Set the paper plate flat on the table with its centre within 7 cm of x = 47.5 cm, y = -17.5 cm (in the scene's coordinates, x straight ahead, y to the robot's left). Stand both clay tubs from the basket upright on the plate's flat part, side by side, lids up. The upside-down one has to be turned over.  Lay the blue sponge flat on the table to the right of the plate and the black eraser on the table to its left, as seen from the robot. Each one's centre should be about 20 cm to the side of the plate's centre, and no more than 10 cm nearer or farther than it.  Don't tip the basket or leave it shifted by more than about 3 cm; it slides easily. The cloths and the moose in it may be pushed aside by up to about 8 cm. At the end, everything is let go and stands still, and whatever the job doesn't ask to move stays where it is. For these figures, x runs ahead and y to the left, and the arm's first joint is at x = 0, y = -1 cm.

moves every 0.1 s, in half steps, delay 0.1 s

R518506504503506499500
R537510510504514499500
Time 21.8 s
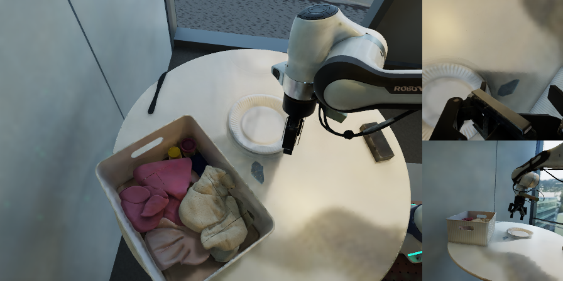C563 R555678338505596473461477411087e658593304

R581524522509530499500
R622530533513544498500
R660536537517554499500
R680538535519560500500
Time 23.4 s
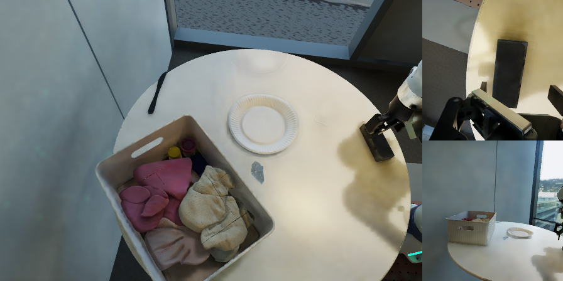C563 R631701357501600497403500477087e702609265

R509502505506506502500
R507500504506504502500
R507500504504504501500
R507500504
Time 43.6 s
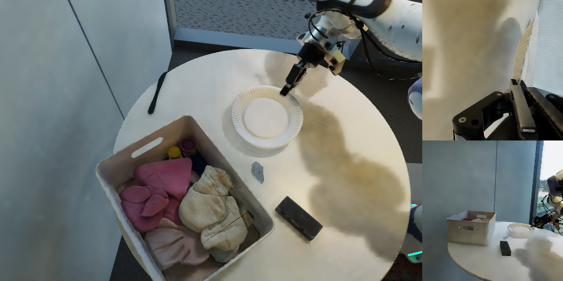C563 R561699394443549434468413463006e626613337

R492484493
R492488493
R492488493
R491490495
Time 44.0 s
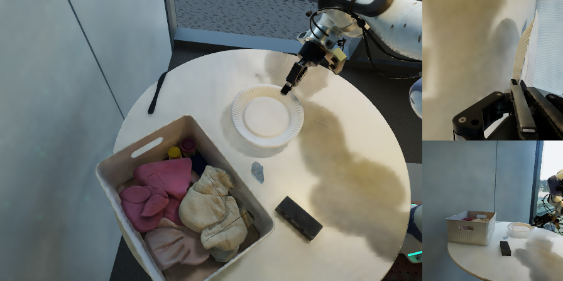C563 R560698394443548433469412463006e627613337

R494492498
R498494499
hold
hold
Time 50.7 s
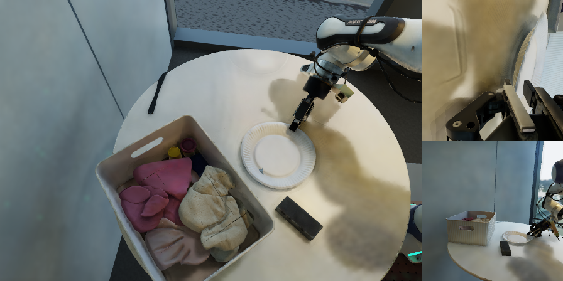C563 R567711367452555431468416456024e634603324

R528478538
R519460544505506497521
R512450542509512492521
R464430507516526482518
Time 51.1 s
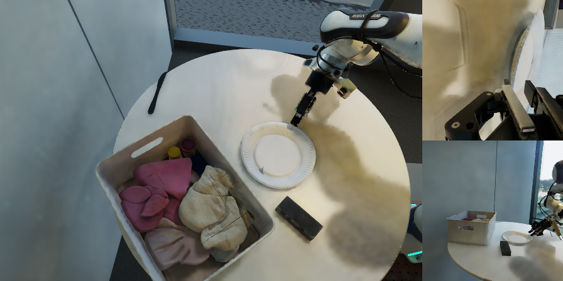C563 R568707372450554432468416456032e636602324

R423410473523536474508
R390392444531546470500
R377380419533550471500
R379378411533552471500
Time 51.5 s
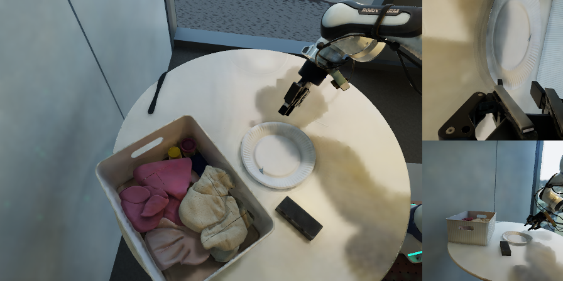C563 R555697373448568448448427456045e645597317

R389384414532554472500
R394392426534554473500
R393400434534554473500
R385412440534554471500
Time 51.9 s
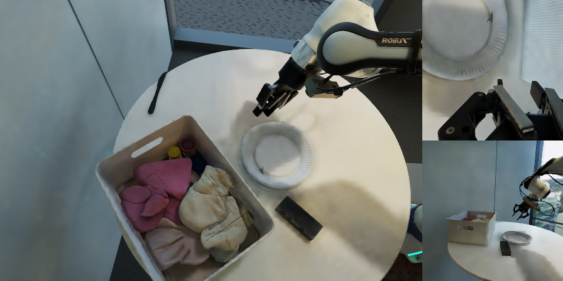C563 R535678361450583474426444463045e658593307

R374420447534554471500
R403446469525540481500
R387466472528542479500
R372482474529546476500
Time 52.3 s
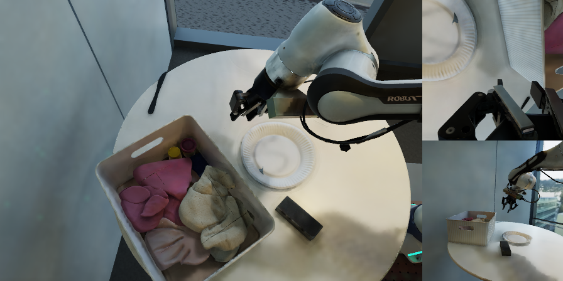C563 R519666351459591498412460476045e653593303

R349496460533550469500
R325506444534552467500
R322514445531550470500
R331516458529546474500
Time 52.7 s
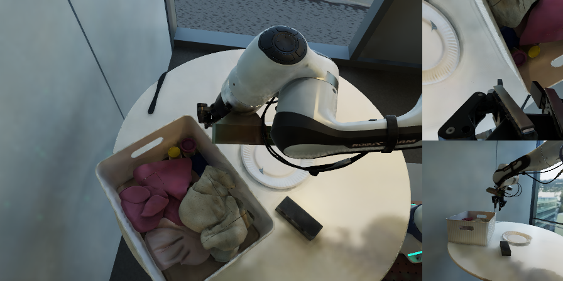C563 R502665343476595520403476495045e635598303

R368508481523532482500
R385484492521522492500
R406464497518516495500
R439468499514510496500
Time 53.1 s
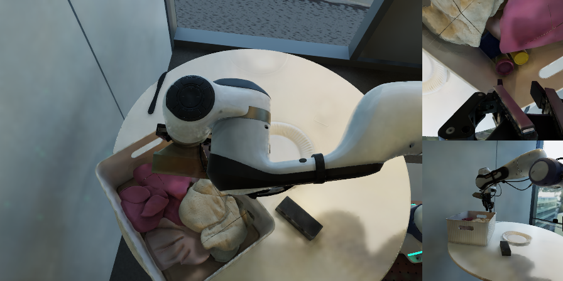C563 R485670337492595531401488511045e611612302

R458480499511506497500
R472488502509500499500
R482490503508498501500
R489490503508498501500
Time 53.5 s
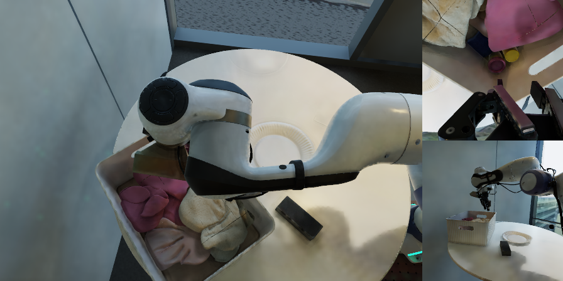C563 R480668337494594533402489515045e603619301

R492490499508498501500
R494492498506498500500
R497496497
hold
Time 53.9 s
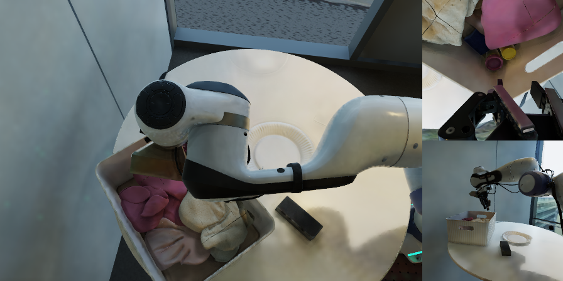C563 R479667337494593536402488515045e601620301

hold
R501502503
hold
hold
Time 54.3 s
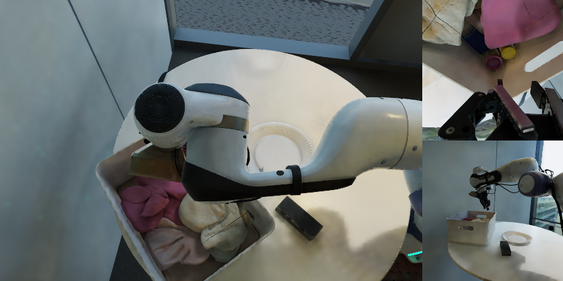C563 R479667337494593537402488514045e601621300

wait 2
R497528503501498498500
R494554506501498496500
R488586511504496495500
R482606515506496494500
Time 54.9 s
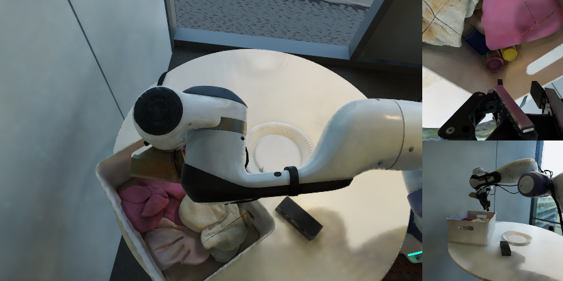C563 R479670337495593537402489514045e600622300

R480616517506496494500
R480616517506496496500
R481600513505498497500
R484584512505498497500
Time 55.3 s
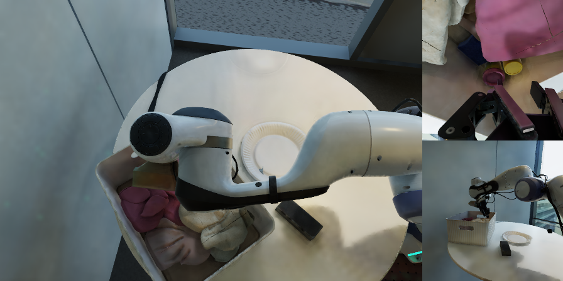C563 R476687339499592539401494512045e597626301

R489550507
R492524504
R494504500
R494494498
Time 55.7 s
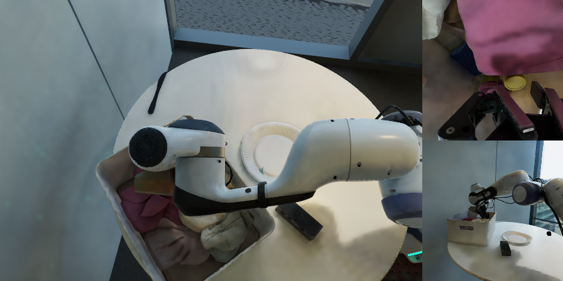C563 R475696341501591541401496511045e594630301

R494494498
R494494498
R498496499
hold
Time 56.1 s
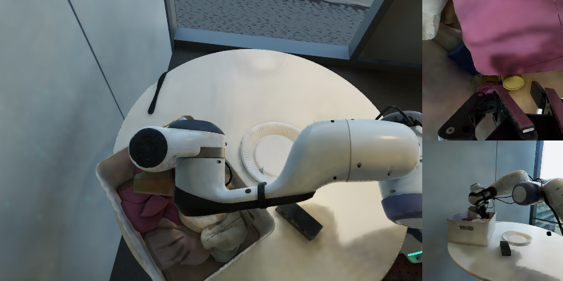C563 R474696341500591541401495511045e594630301

hold
R504498499
R504498499
R504500499
R504500499
R504502499
R504502499
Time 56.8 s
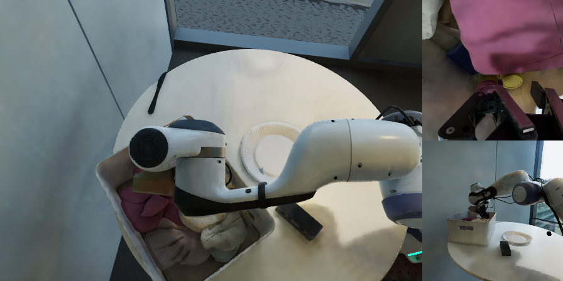C563 R474696341499591541401494511045e594630301

hold
hold
hold
hold
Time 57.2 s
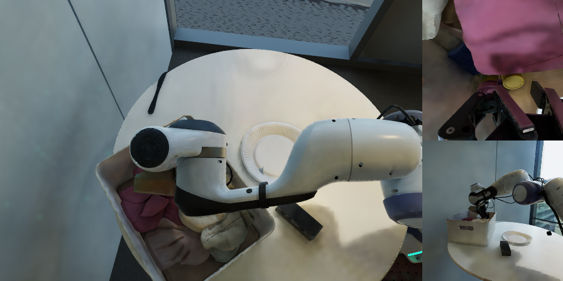C563 R475696341499591541401494511045e595629301

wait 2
R499510504
R499518508
R499526510
R498530512
R499530510
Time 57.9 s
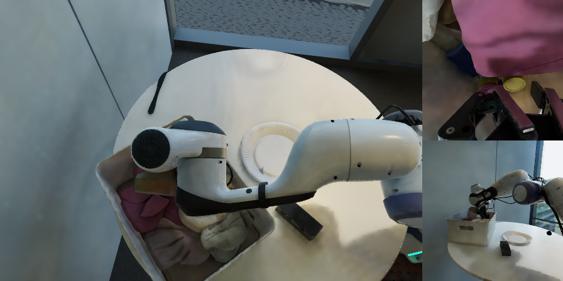C563 R475698341499591541401494511045e595629301

R497530510
R497530510
R495528509
R496522507
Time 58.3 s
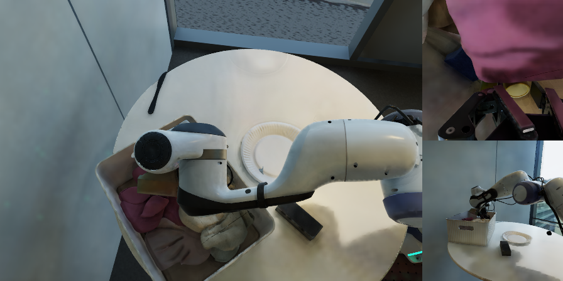C563 R475702342499591541401494511045e595629301

R494514506
R494512504
R494512504
R494512504
R494512504
R494510504
R494510504
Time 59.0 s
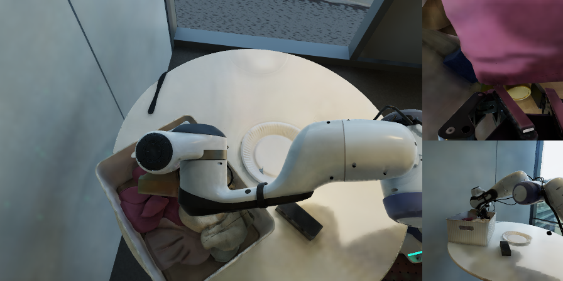C563 R475703342499591541401494511045e595629301

R494508504
R496504501
R494498498
R495496496
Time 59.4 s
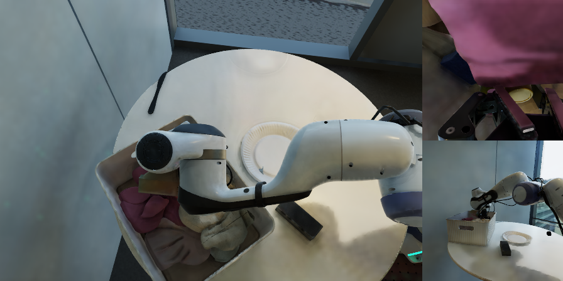C563 R475704343499591541401494511045e594630301

R495494496
R497496497
R497496497
hold
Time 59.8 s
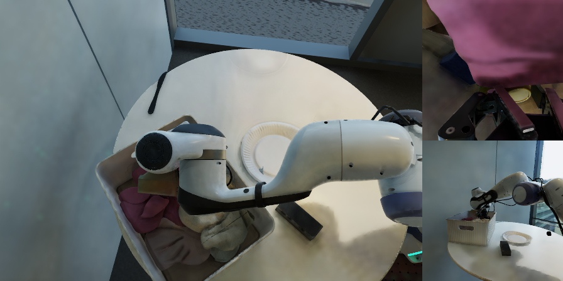C563 R475704343499591541401494511045e594630301

hold
hold
hold
R504500501
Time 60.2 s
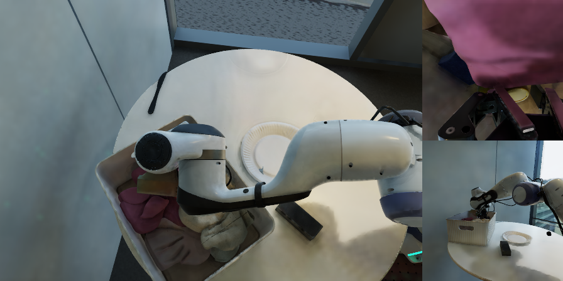C563 R474704343499591541401493511045e594630301

R504500501500500500460
R504500501500500500460
R504500501500500500460
R504500501500500500463
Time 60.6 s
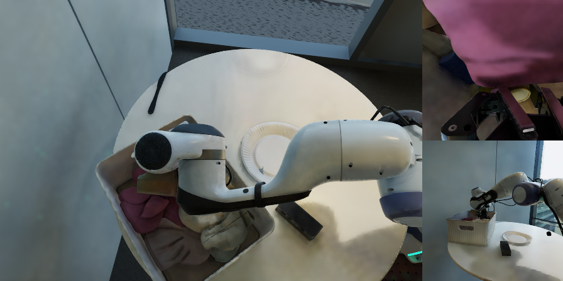C563 R474704343499591541401494511037e594630301

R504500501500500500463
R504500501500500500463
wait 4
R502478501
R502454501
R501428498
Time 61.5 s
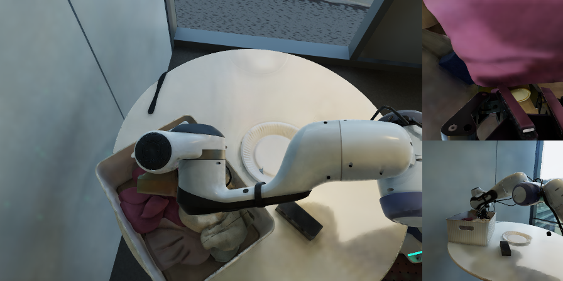C563 R474703343499591541401494511037e594630301

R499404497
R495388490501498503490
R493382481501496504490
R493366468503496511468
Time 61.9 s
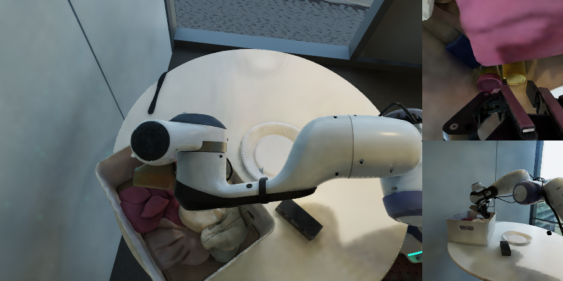C563 R474692344498591542401492513029e595629301

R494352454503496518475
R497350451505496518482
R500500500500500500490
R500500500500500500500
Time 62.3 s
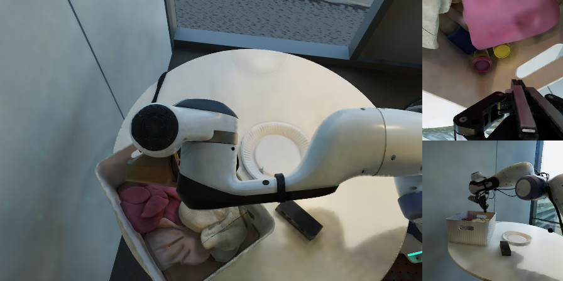C563 R473672339490590542402484511002e598624300

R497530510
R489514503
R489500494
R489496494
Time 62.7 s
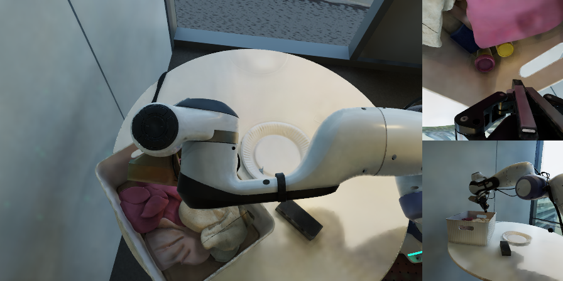C563 R474674340492590543402486511001e599624300

R489496494
R487516494497496501540
R487538494496492499540
R489562494494490494540
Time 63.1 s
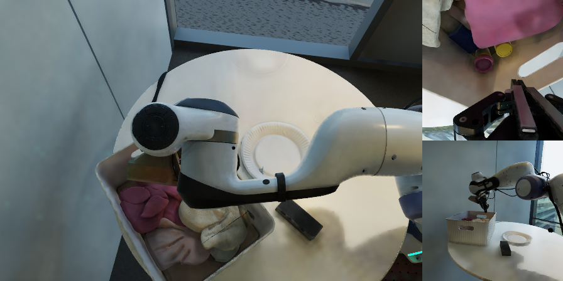C563 R473675340491590542402485511009e599624300

R490578497492486491532
R490586499492486491522
R489586501492484491512
R492578499492486493500
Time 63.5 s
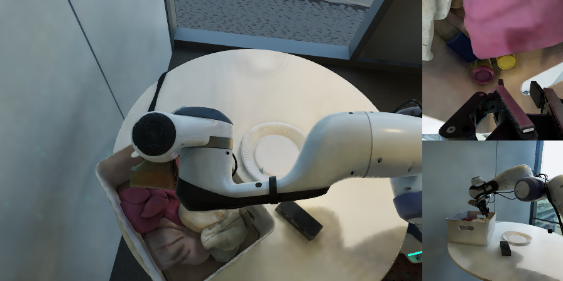C563 R472685340492591540401489507044e597626300

R492568498492486493500
R495544496493490496500
R496524494494492498500
R496510492494494498500
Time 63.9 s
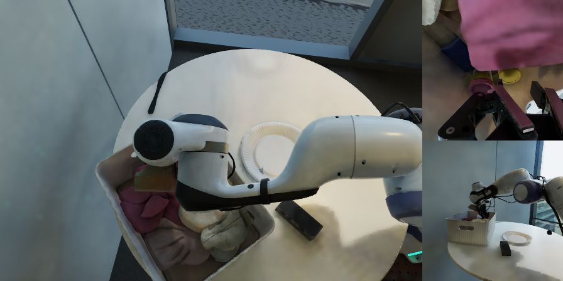C563 R472694340493592538400492503045e596628301

R496504492494494498500
R496504492494496498500
R496504492496496499500
R497502495
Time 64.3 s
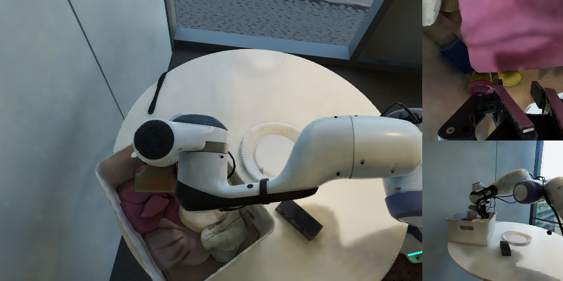C563 R471695340493593537400492501045e596628301

R497502497
hold
hold
hold
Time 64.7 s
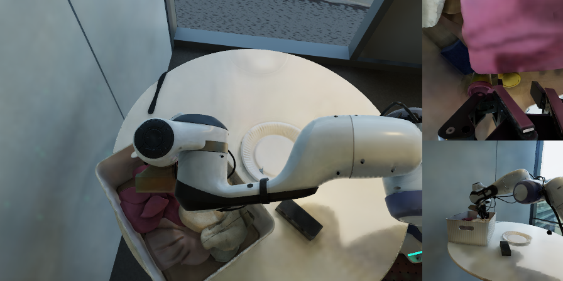C563 R471695340493593536400493500045e596628301

hold
hold
hold
hold
hold
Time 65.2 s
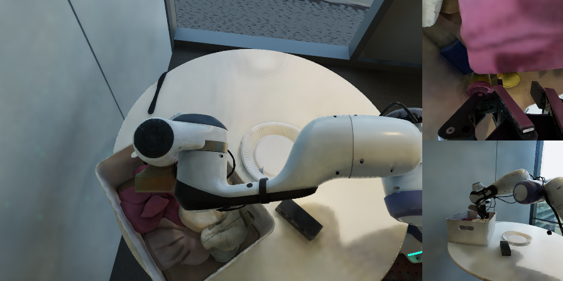C563 R471695340493593536400492500045e595629301

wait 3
R504510506
R508520509
R509530511
R508538513498502499500
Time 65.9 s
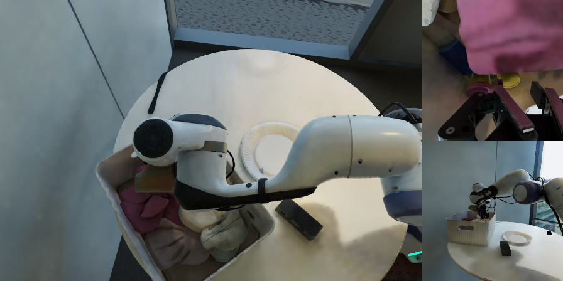C563 R471696340493593536400493500045e595629302

R507538511
R506538506
R507540504
R506544500
